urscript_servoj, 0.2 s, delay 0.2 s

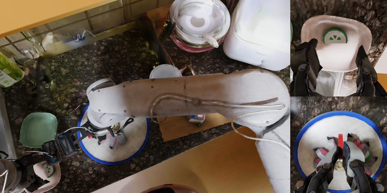R joints 15 -87 -27 -73 -2 -29 42, 414 112 83, -3 38 -93, 98 18 4, 7. L joints -48 -71 95 -106 12 -22 7, 358 313 48, 2 -14 -99, -99 -15 0, 62. Camera 238 -5 812, 31 -12 -94, -35 -94 0
servoj([0.2664, -1.5256, -0.4635, -1.2785, -0.0326, -0.5140, 0.7365]) # right
rq_move(239) # right
servoj([-0.8445, -1.2331, 1.6668, -1.8497, 0.2048, -0.3862, 0.1180]) # left
rq_move(124) # left

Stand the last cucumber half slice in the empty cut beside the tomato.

servoj([0.2604, -1.5271, -0.4649, -1.2730, -0.0365, -0.5105, 0.7338]) # right
rq_move(255) # right
servoj([-0.8214, -1.2392, 1.6611, -1.8273, 0.2271, -0.3888, 0.1227]) # left
rq_move(123) # left
